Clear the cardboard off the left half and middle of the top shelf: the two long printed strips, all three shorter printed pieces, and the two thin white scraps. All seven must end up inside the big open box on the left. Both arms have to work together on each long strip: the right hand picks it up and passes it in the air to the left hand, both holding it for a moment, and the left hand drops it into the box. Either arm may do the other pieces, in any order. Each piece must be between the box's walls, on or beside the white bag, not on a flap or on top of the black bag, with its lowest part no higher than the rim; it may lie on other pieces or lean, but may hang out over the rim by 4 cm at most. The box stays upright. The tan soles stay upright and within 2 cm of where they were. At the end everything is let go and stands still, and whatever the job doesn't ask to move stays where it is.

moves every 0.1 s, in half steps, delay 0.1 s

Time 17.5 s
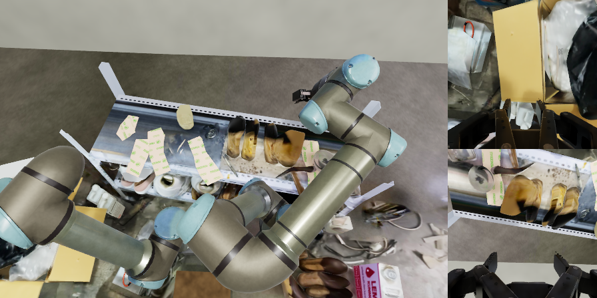C562 R577667390499588547400499498088 L316781322501600499400501510043

L613410571500510500500
L615412571500512500500
L615412571500512500500
L615414571502510502500
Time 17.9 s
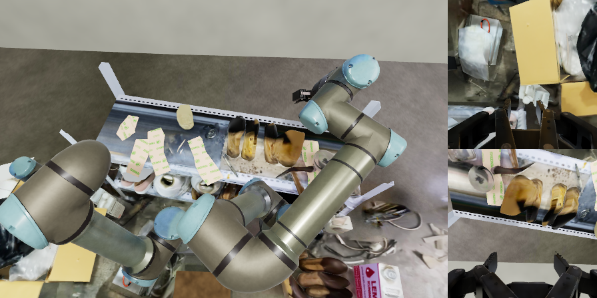C562 R577667390499588547400499498088 L338765335501600499401501517043

L618416572502510500500
L620422572500510500500
L624430576500512500500
L628436575500510502500
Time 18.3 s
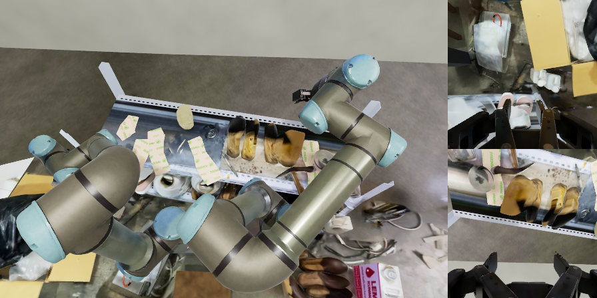C562 R577667390499588547400499498088 L360751348501600499403501523043

L630448575500510502500
L634456576500510500500
L636468576500512500500
L638474576500512500500
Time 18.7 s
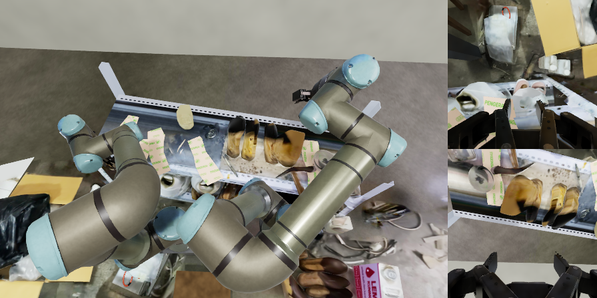C562 R577667390499588547400499498088 L384742362500600499404501530043

L640486576500510500500
L638494576500510500500
L640500576500510500500
L640502576500510500500
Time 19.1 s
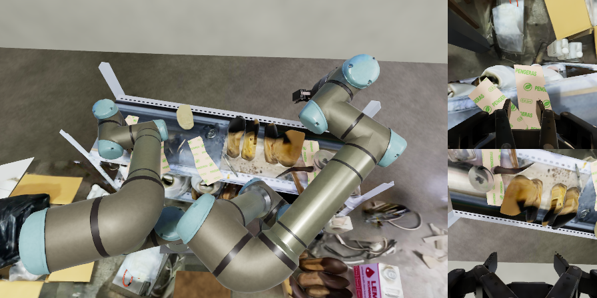C562 R577667390499588547400499498088 L410741376500600499407501536043

L640502576500510500500
L640504578500510500500
L636516576502510500500
L632530573502510500500
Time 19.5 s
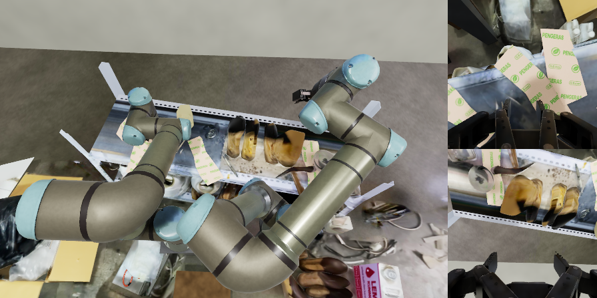C562 R577667390499588547400499498088 L435742390500600499409501542043

L593560551500508500500
L558582531
L519578510
L508556503
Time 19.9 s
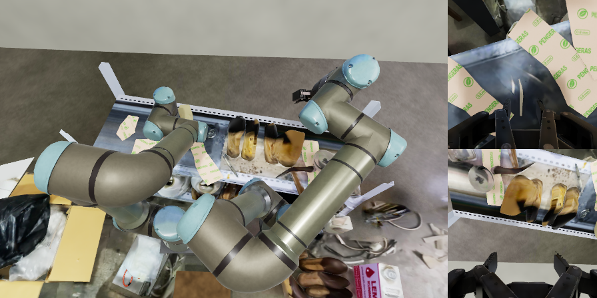C562 R577667390499588547400499498088 L448755397500600499411501545043

L502524500
L502510500
hold
hold
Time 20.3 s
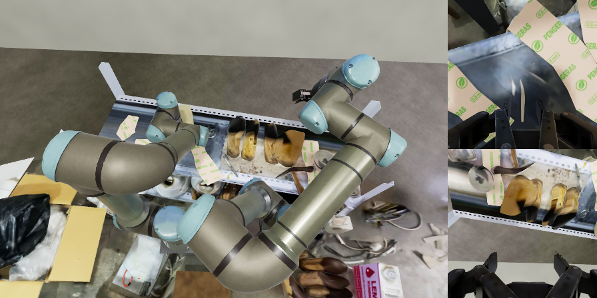C562 R577667390499588547400499498088 L448759397500600499411501545043

L502510502
L502520502
L502534502500498500500
L502538502
L502532500
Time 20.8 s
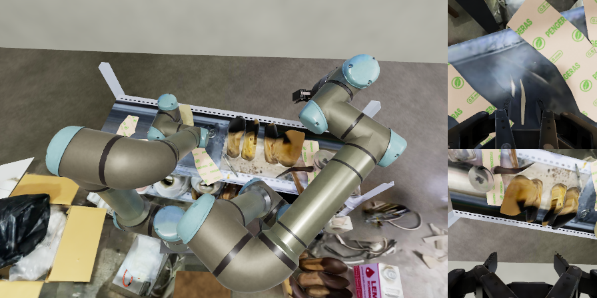C562 R577667390499588547400499498088 L448764398500600499410501544043

L502522500
L500510500
L500504500
hold
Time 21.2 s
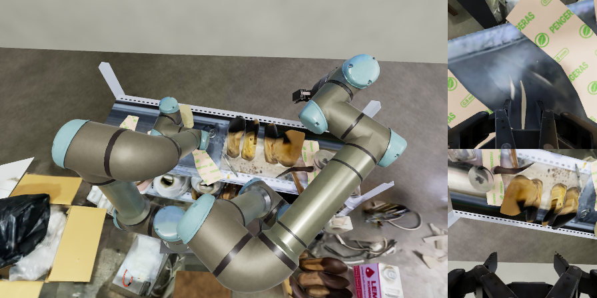C562 R577667390499588547400499498088 L448766398500600499410501544043

hold
hold
L500500500
hold
hold
hold
hold
L500502500
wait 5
L500502500
L500504500
hold
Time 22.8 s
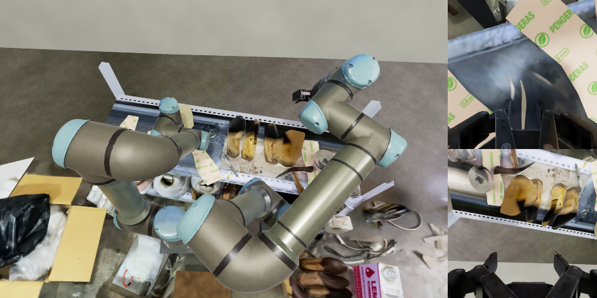C562 R577667390499588547400499498088 L449767398500600500410500544043

L500500500
L500500500
hold
L500496498
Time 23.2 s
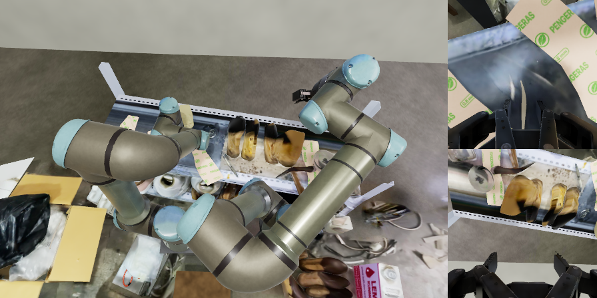C562 R577667390499588547400499498088 L448767397500600499410501544043

hold
hold
hold
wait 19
L500500500500500500460
